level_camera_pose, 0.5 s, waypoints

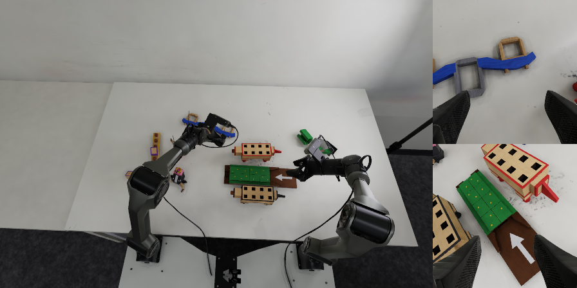R 297 869 368, -63 73 28, 62 25 74, 59. L -16 896 543, 31 80 51, 85 1 -52, 84. Camera 996, -1 88 48, 100 1 0
R574717342437573528562525574059 L496724386531580551585501448084

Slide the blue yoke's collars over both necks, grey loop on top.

R574717342437573528562525574060 L485730394522581555593500463083
